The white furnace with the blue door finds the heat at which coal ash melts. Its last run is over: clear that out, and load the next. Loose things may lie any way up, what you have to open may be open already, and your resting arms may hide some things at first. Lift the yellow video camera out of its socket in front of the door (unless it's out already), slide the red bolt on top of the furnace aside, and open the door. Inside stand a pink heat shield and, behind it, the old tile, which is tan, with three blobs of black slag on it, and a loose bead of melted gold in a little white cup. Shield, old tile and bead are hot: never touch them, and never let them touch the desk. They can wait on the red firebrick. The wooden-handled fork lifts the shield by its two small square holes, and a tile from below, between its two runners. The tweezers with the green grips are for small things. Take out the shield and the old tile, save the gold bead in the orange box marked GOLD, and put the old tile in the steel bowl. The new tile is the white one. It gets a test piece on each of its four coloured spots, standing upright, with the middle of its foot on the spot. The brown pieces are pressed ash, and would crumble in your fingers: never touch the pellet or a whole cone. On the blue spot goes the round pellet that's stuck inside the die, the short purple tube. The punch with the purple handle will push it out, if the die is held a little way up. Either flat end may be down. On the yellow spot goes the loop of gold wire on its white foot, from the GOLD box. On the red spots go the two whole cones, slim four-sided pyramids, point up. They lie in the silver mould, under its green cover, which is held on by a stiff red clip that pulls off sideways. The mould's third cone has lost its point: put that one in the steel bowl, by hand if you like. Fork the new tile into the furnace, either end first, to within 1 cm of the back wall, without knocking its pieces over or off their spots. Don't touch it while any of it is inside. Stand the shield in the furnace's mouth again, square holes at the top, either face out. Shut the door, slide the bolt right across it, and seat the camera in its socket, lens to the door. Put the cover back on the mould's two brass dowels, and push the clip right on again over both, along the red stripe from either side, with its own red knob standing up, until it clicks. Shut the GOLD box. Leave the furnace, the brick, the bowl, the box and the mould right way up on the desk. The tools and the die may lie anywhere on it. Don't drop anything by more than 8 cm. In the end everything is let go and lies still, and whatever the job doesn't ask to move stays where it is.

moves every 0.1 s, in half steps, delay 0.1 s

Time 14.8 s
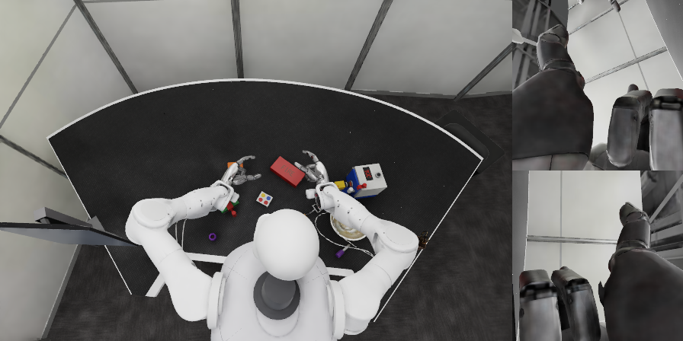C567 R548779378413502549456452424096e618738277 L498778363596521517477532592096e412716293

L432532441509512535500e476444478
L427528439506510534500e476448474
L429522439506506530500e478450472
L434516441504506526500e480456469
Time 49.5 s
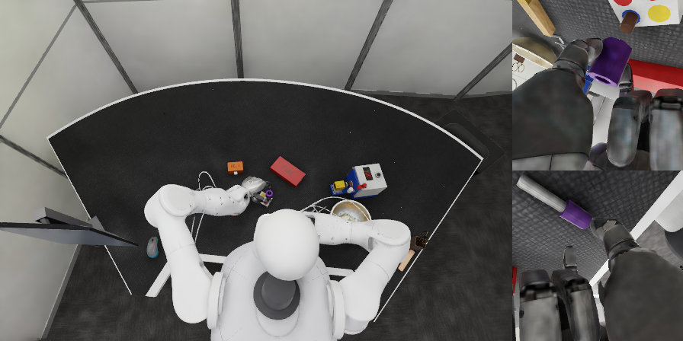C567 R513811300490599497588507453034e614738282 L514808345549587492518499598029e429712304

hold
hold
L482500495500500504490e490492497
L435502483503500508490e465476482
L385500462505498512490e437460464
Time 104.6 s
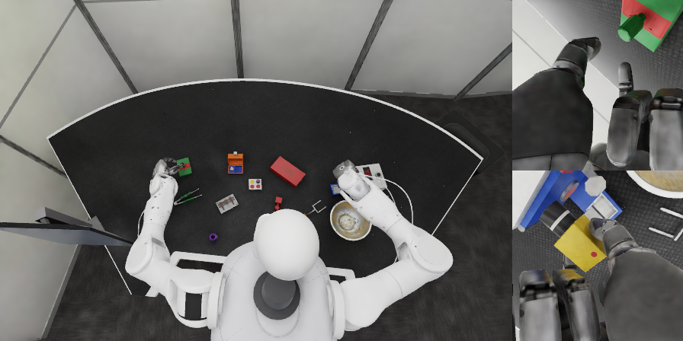C567 R602787358549587508516500401033e630721266 L403805386546571553413525543031e405749266

R502480500e502484500
R500476500e502482500
R500470502
R500472500
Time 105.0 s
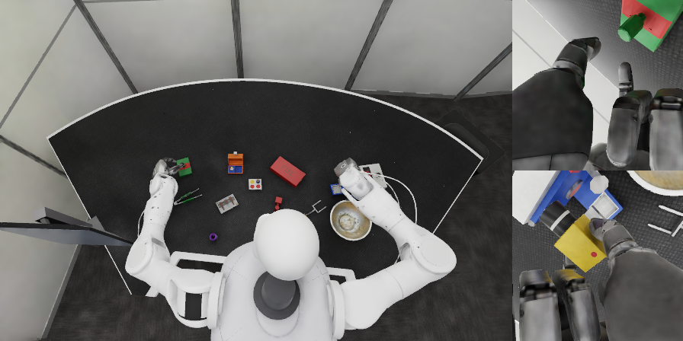C567 R602782358549587508516501401033e631719265 L403805386546571553413525543031e405749266

R500472500
R500472500
R500472500
R500480500
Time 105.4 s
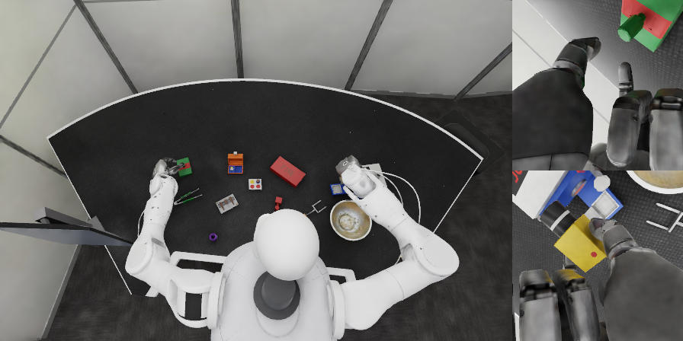C567 R602775358549587508516500401033e631717265 L403805386546571553413525543031e405749266

R502492500
hold
hold
hold
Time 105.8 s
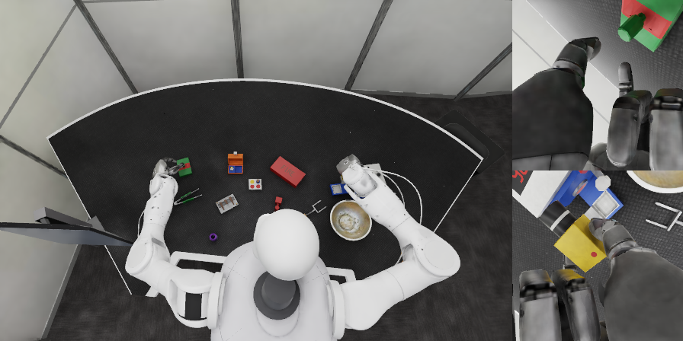C567 R602774358549587508516500401033e631717265 L403805386546571553413525543031e405749266

R498504506e496502506
R493512521e489504519
R485524537498498500490e481508537
R476536552498496500490e470512552
R467544565498494500490e458516561
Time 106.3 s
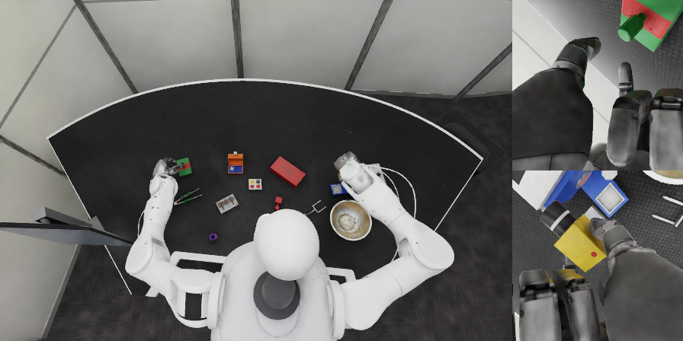C567 R600778364549587508516500401033e628718271 L403805386546571553413525543031e405749266

R459550571498492500490e447520568
R451556572498492500490e437524569
R443558568498492500490e429526567
R438556565500490500490e422528562
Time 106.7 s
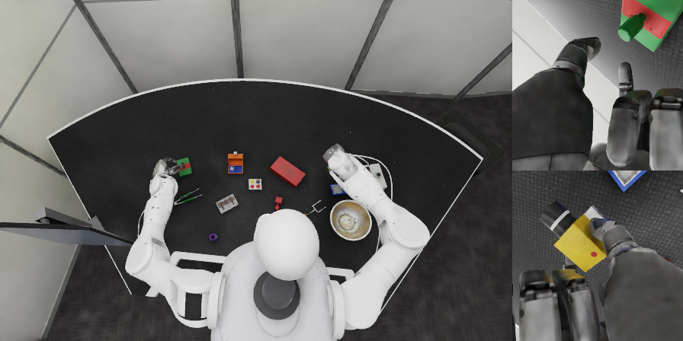C567 R590791381549587509522498402033e614723286 L403805386546571553413525543031e405749266

R436552559500490498490e420528554
R435546549500490498490e419526546
R439538540500492498490e426522535
R448530530500494498490e436518527
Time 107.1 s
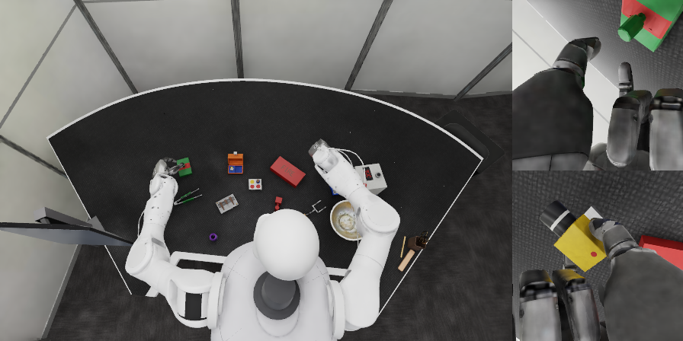C567 R579799391549586512527498404033e600728295 L403805386546571553413525543031e405749266

R459522521502494498490e453514517
R477512512e474508508
R492504503e490502503
hold
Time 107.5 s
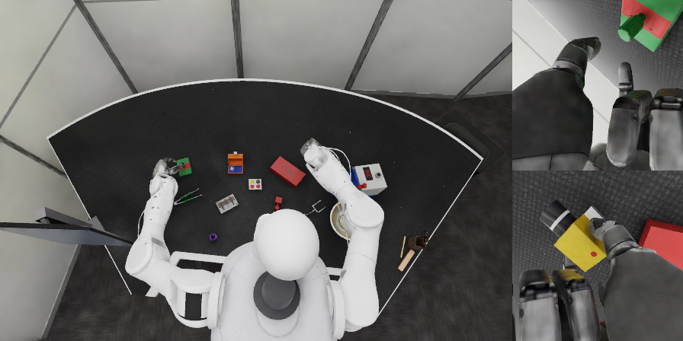C567 R572803394549586514530498405033e591730299 L403805386546571553413525543031e405749266

hold
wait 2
R500506500
R500510500500500496490
R500514498
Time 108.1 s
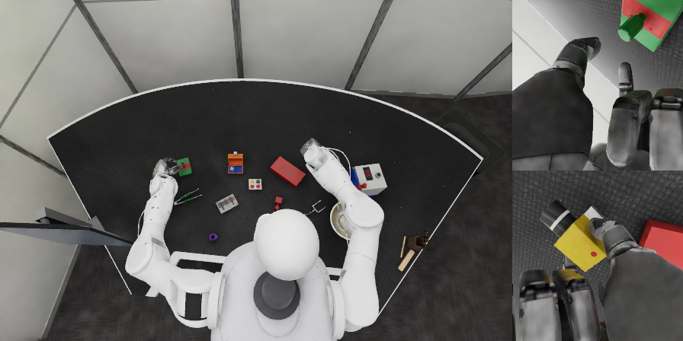C567 R572804394550586514530498405033e591730299 L403805386546571553413525543031e405749266

R500516500
R502516500
R500514500e492494505
R500512500e492492505
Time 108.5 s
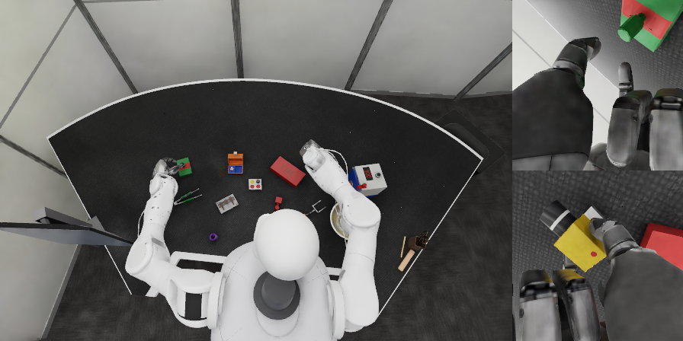C567 R572807394551585514530497405033e589732299 L403805386546571553413525543031e405749266

R500506500
hold
hold
R500502500500500500520
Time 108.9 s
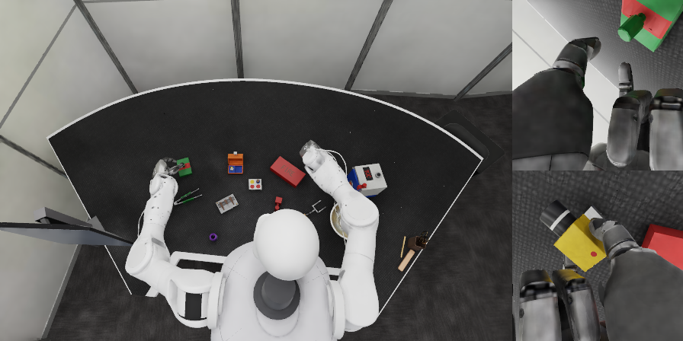C567 R572808394551585514530498405033e588731300 L403805386546571553413525543031e405749266

R500502500500500500520
R500502498500500500513
hold
hold
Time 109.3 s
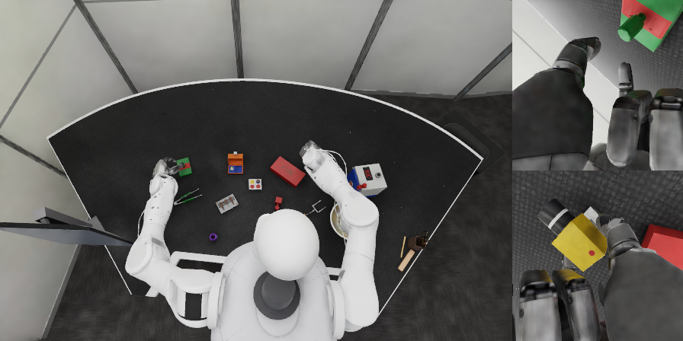C567 R572809394551585514530498405047e588731300 L403805386546571553413525543031e405749266

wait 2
R496488500
R492476499
R494472498
R494474498
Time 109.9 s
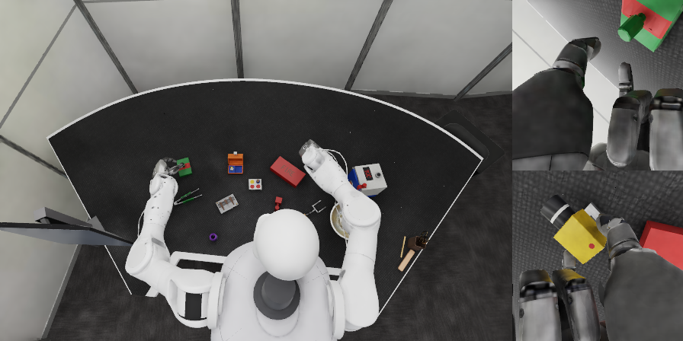C567 R571805394551585514530498405047e590729300 L403805386546571553413525543031e405749266

R494472498
R494472498
R494474498
R494478498
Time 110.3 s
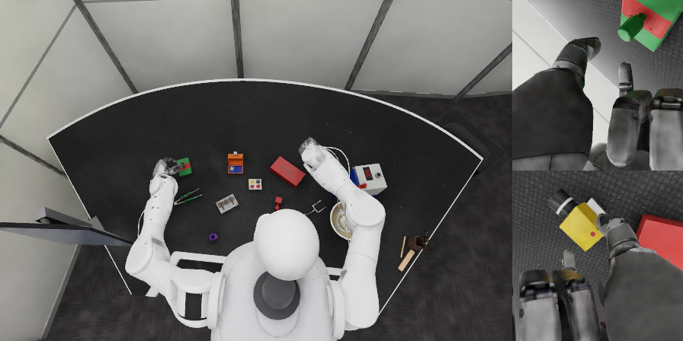C567 R569799394551585514530498405047e592726300 L403805386546571553413525543031e405749266

R498490500
hold
hold
hold
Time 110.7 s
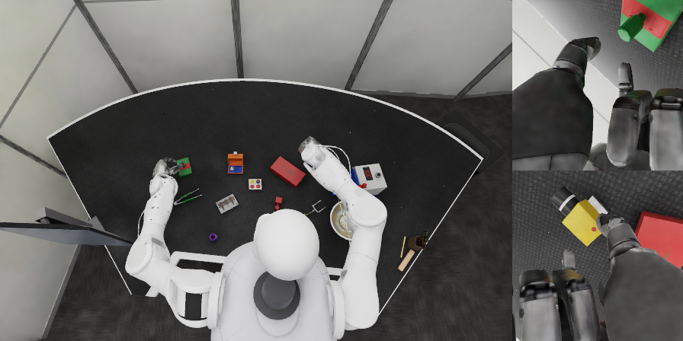C567 R569798394551585514530498405047e593725299 L403805386546571553413525543031e405749266

hold
R508492501e506494500
R532472502504498494500e524476494
R566446501507496489500e545456487
R596426495509496485500e564438475
R617418482509496483500e575428461
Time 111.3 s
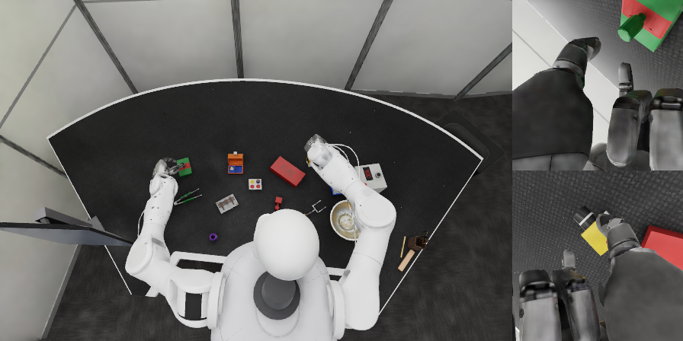C567 R579790393556581518532499405048e599718297 L403805386546571553413525543031e405749266

R627422459505498486500e582424444
R632432434501502490500e585426426
R624448413e584436410
R603470396498504504500e579450398
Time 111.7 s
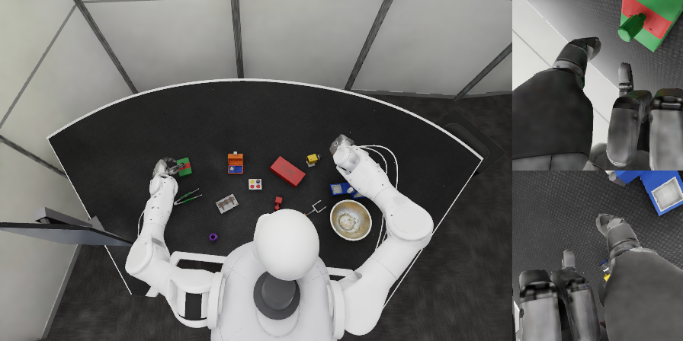C567 R605774383563575521533499406048e616703284 L403805386546571553413525543031e405749266

R574490388495506510500e567468397
R542504393495504516500e555486400
R513512403497502520500e546500410
R494516418497502520500e535510423
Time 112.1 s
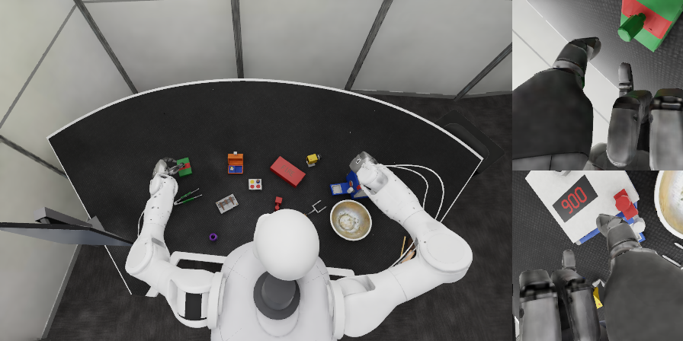C567 R618773359556581517531498405048e630697263 L403805386546571553413525543031e405749266

R484514441499500516500e522514444
R488508467501500510500e512508469
R495502490e503502490
hold
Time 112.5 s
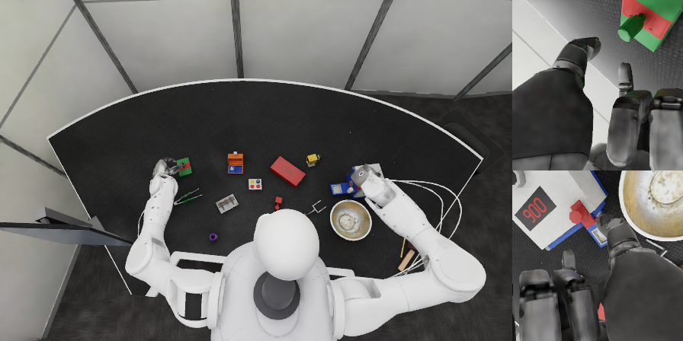C567 R616776349548586516530501405048e634699253 L403805386546571553413525543031e405749266

hold
hold
hold
R504510502500500500483
R510522503500500500483
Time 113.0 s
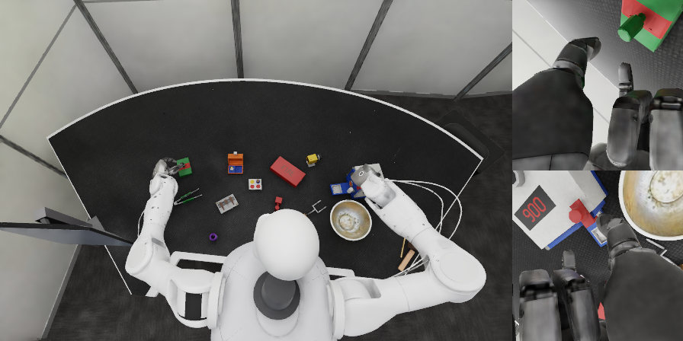C567 R616776349548586516530501405044e634699253 L403805386546571553413525543031e405749266

R510522503498500498493
R510518503
R510520503
R512522503
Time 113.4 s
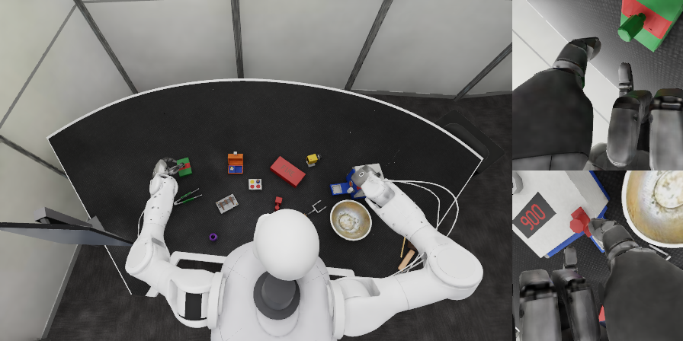C567 R618780349548586515530500405032e634699255 L403805386546571553413525543031e405749266

R512520503
R512520503
R512522503
R506512502500498500475
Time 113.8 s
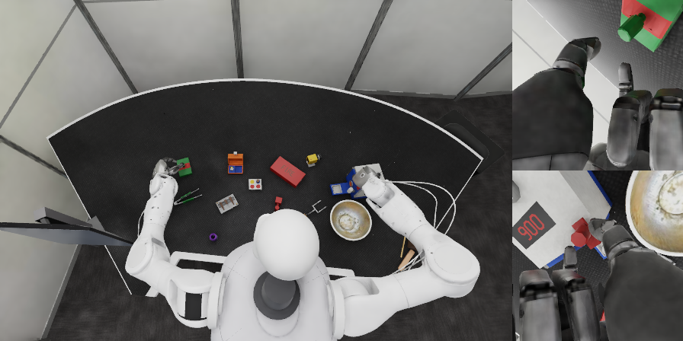C567 R621785350548586515530500405032e633700257 L403805386546571553413525543031e405749266

R502502500500498500475
R500498502502500500494
R500498502502500500494
R500498502500500500494
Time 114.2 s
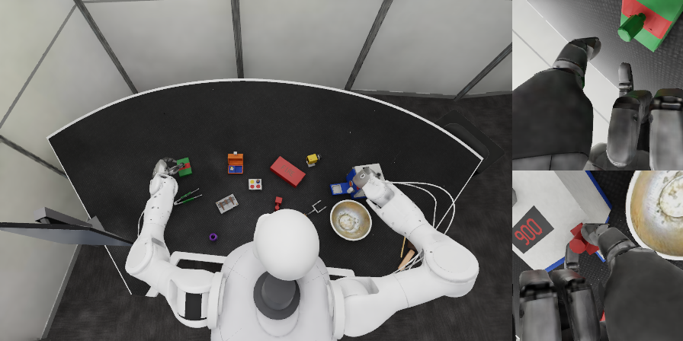C567 R621786350548586515531500405015e633700257 L403805386546571553413525543031e405749266

R501498490
R504500478
R504500476
R503498482
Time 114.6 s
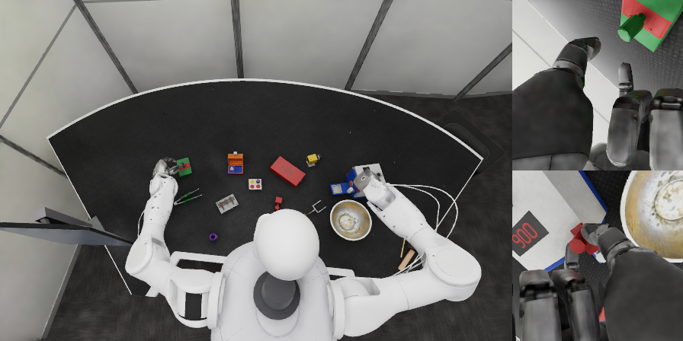C567 R622786347548586515531500405015e634701254 L403805386546571553413525543031e405749266

R503498490
R501498492
R502500496
hold
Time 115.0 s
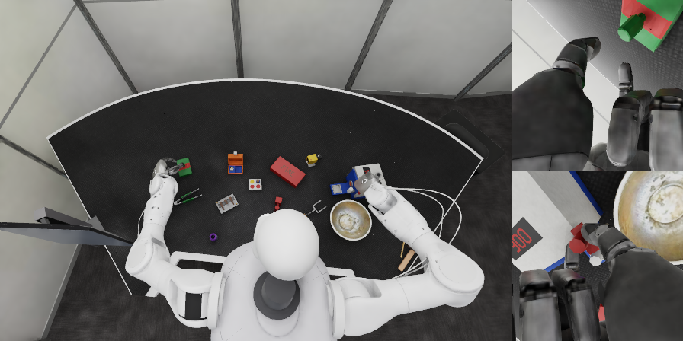C567 R622786344548586515531500405015e635702251 L403805386546571553413525543031e405749266

R500498502502500500520
R500498500502500500520
R500500500500500500513
hold
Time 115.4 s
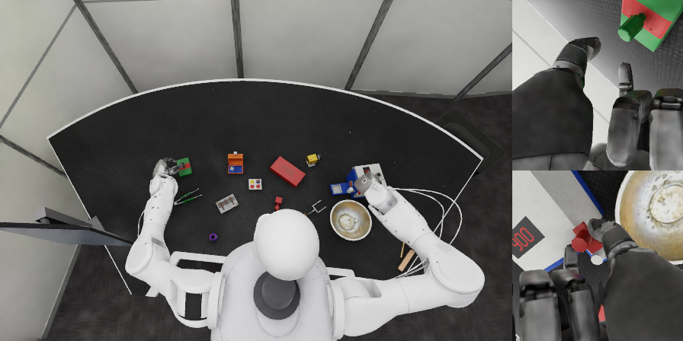C567 R622786345548586516531501405029e636702250 L403805386546571553413525543031e405749266

hold
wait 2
R494490498
R488480497
R488476495
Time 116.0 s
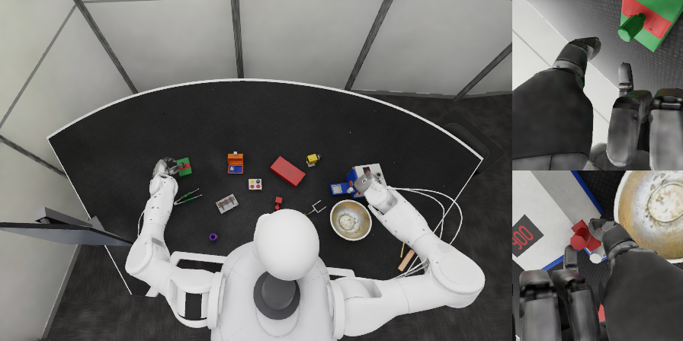C567 R621784344548586516531500405030e636702250 L403805386546571553413525543031e405749266

R488476495
R488474497
R488474497
R488476497
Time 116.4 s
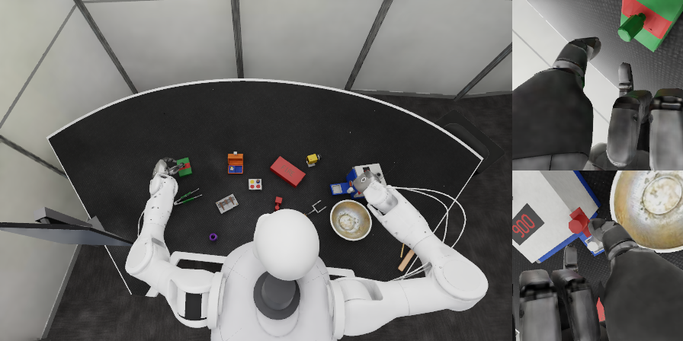C567 R618779343548586516531500405030e636702248 L403805386546571553413525543032e405749266

R490482497
R496492498
hold
hold
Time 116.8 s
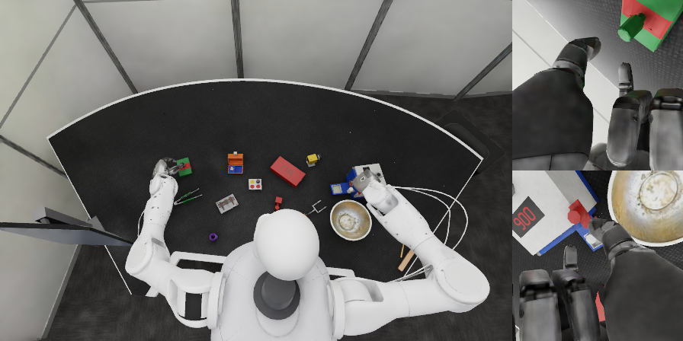C567 R617776343548586516531500405030e636702247 L403805386546571553413525543032e405749266

hold
R494504502500498500500e498494506
R480516507498492500500e492480523
R463530511498484500500e483462543
R455540509498478502500e472448556
R456546505496478502500e459440569
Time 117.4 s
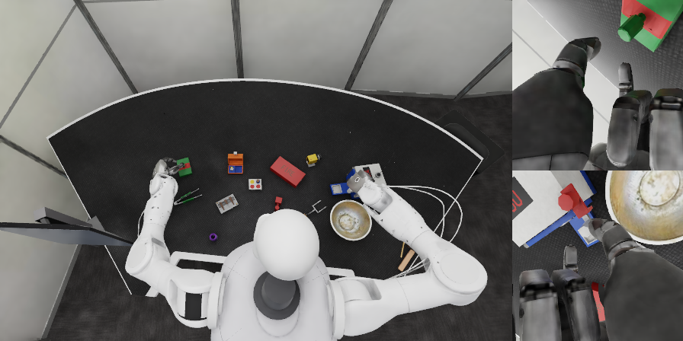C567 R611781344546587519539500408030e633696253 L403805386546571553413525543032e405749266

R464544503496480502500e447438574
R476538502498484500500e437440575
R492528503500488500500e431446569
R503516508502492500500e428452563
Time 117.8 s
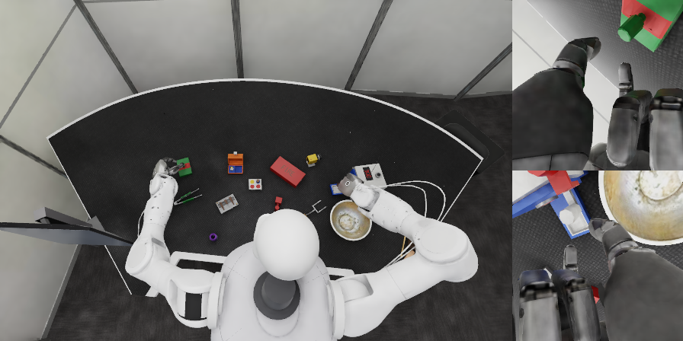C567 R604790345541588524552499415030e620683269 L403805386546571553413525543032e405749266

R509504509504494498500e433462551
R511498509506496496500e446474536
R509496507e467486520
R502498504e487496509
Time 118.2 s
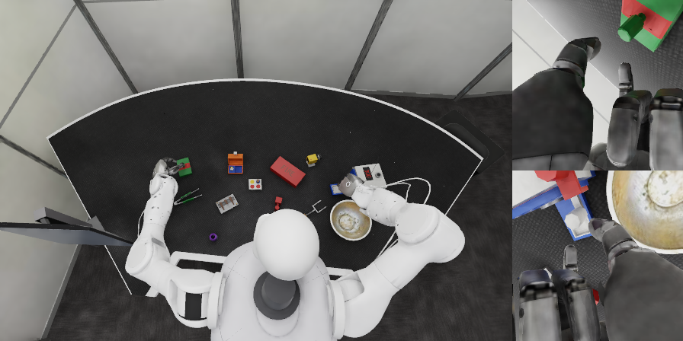C567 R606791347542587527554500416030e610677278 L403805386546571553413525543032e405749266

hold
hold
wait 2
R506510506
R511520509
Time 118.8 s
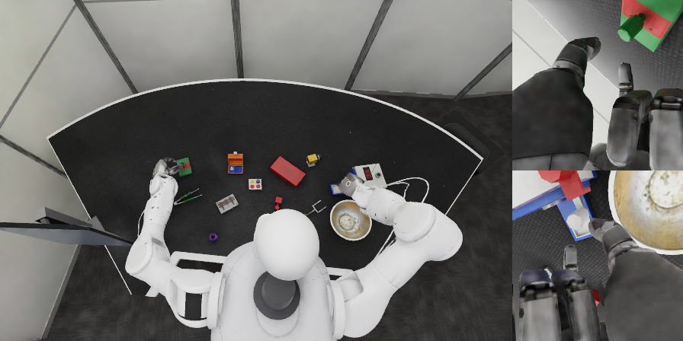C567 R607791347542586527554500416030e609677279 L403805386546571553413525543032e405749266

R511524507
R511524507
R511524507
R511524507
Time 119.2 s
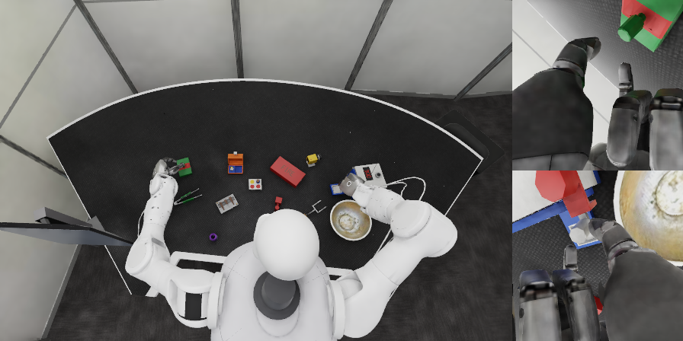C567 R609796349542587527554500416030e609681281 L403805386546571553413525543032e405749266

R506512504500500500476
R502502500500500500476
R500500500500500500493
R500500500500500500493
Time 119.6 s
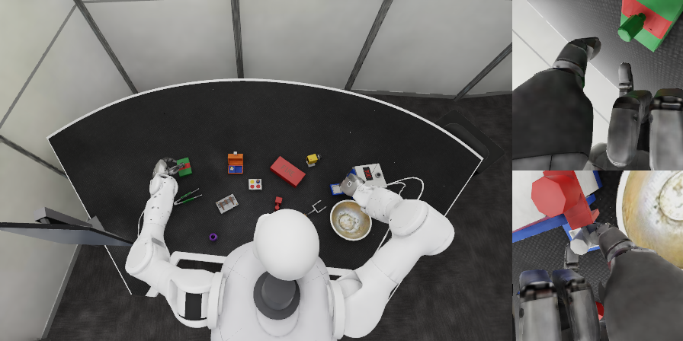C567 R610798350542587527554500416017e609683283 L403805386546571553413525543032e405749266

R500500500500500500493
R488500503500510500490
R476500508500520500490
R473500508500522500490
R480500505502516500490
